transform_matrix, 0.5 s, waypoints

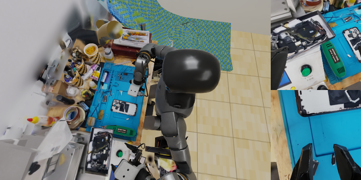R 164 -22 55, 6 40 -91, 98 -18 -1, 25. L 165 278 258, 74 -31 -59, -37 -93 3, 82. Camera 127 175 776, 5 -29 -96, -98 -18 0
right matrix: 0.167 0.984 0.059 0.164 0.900 -0.177 0.399 -0.022 0.403 -0.014 -0.915 0.055; gripper: 0.025
left matrix: 0.556 -0.369 0.745 0.165 -0.197 -0.929 -0.312 0.278 0.807 0.027 -0.590 0.258; gripper: 0.082

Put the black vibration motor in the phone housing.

right matrix: 0.457 0.870 0.187 0.136 0.799 -0.493 0.345 -0.071 0.392 -0.009 -0.920 0.041; gripper: 0.027
left matrix: 0.556 -0.368 0.745 0.165 -0.198 -0.929 -0.312 0.278 0.807 0.026 -0.589 0.258
